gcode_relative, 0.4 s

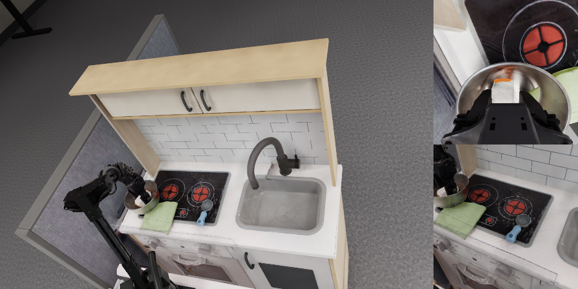R 279 197 97, -1 1 -100, -32 -95 -1, 39. Camera -185 -508 952, 57 42 -70, 28 -91 -31

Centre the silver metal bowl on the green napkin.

G91 G1 X2.3 Y16.5 Z42.1 A-6.2 B2.5 C-0.1 S33.7
